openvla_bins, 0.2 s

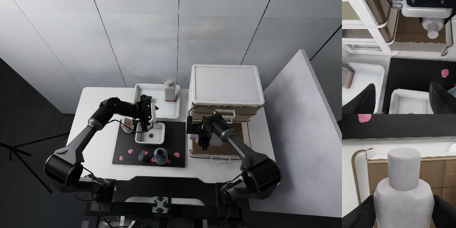R 151 117 942, -7 39 92, 7 -92 39, 60. L -63 7 850, 71 17 68, 10 94 -33, 58. Camera 1047, -1 -46 -89

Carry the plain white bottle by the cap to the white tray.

112 120 123 146 114 147 50 128 129 129 128 128 127 148
